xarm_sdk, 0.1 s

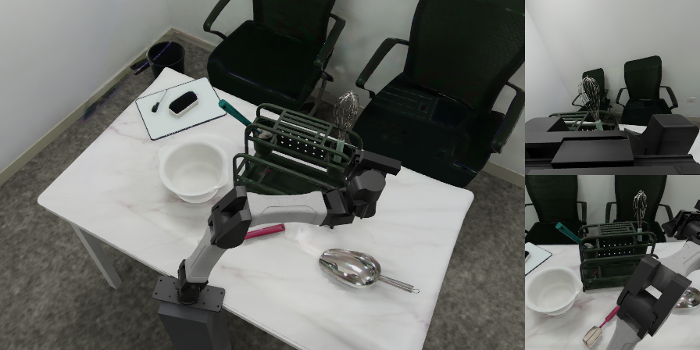R 344 -412 301, 100 0 -2, 0 -98 -21, 49. Camera -473 -314 1302, 58 12 -81, 21 -98 0
arm.set_servo_cartesian([343.8, -412.2, 300.7, -94.2, -78.1, -85.9])
arm.set_gripper_position(559)

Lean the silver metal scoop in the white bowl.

arm.set_servo_cartesian([292.1, -433.3, 264.4, -102.5, -54.4, -80.4])
arm.set_gripper_position(534)
